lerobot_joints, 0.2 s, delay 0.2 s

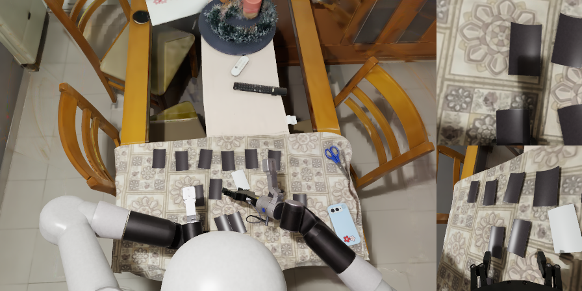R joints 8 48 -35 -118 101 30 -30, 382 -52 95, 47 63 -62, 18 -75 -64, 68. L joints -72 31 112 -123 -144 -22 75, 240 76 23, 17 2 -99, 17 -99 1, 49. Camera 75 1 1243, 38 0 -92, 0 -100 0
{"right_j1.pos": 8.2, "right_j2.pos": 47.8, "right_j3.pos": -34.7, "right_j4.pos": -118.4, "right_j5.pos": 101.2, "right_j6.pos": 29.6, "right_j7.pos": -29.7, "right_grip.pos": 98, "left_j1.pos": -71.9, "left_j2.pos": 30.9, "left_j3.pos": 112.0, "left_j4.pos": -122.9, "left_j5.pos": -143.6, "left_j6.pos": -21.7, "left_j7.pos": 74.6, "left_grip.pos": 70}

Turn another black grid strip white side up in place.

{"right_j1.pos": -0.9, "right_j2.pos": 48.6, "right_j3.pos": -31.1, "right_j4.pos": -119.7, "right_j5.pos": 101.3, "right_j6.pos": 24.8, "right_j7.pos": -19.9, "right_grip.pos": 99, "left_j1.pos": -69.5, "left_j2.pos": 49.6, "left_j3.pos": 107.4, "left_j4.pos": -132.1, "left_j5.pos": -140.6, "left_j6.pos": -11.7, "left_j7.pos": 60.1, "left_grip.pos": 61}
